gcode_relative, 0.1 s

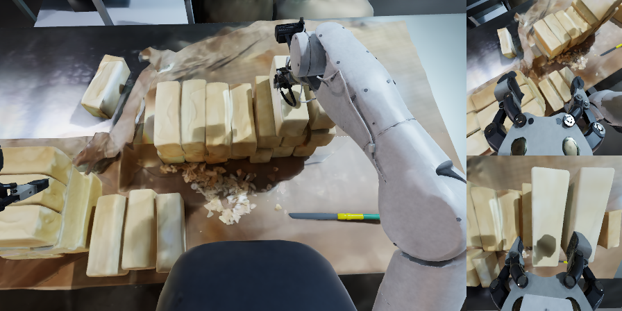R 632 -180 332, 46 -2 -89, 8 -100 6, 92. L 353 381 464, 68 -40 -61, -51 -86 0, 99. Camera 168 1 922, 39 -2 -92, -4 -100 0

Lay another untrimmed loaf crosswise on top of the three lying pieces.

T1 G91 G1 X5.3 Y-0.9 Z-3.0 A0.0 B0.0 C0.0 S90.7
T2 G91 G1 X0.0 Y0.0 Z0.0 A0.0 B0.0 C0.0 S97.9
